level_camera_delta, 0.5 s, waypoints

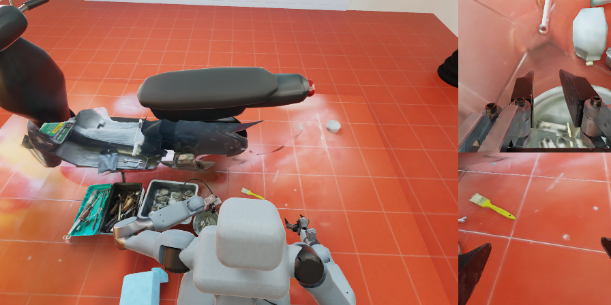R 402 1279 355, -16 58 80, 98 0 19, 101. L -72 1359 438, 34 91 25, 48 6 -87, 24. Camera 1512, 0 84 54, 100 -1 0

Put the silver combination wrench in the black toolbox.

L546525537496512498505
